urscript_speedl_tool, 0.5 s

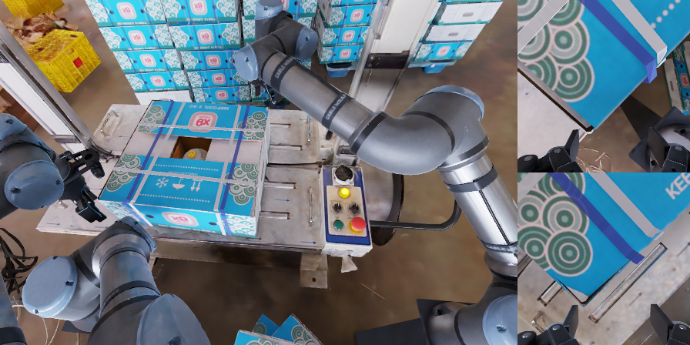R 2 618 749, -5 100 1, -62 -4 78, 81. L -467 630 329, 5 100 0, 61 -3 -79, 78. Camera 789, -3 82 57, 100 3 0

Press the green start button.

speedl(in_tool([-0.002, -0.005, -0.011, 0.00, 0.00, 0.00]), a=5) # right
rq_move(20) # right
speedl(in_tool([0.007, -0.024, 0.000, 0.03, -0.01, 0.00]), a=5) # left
rq_move(29) # left
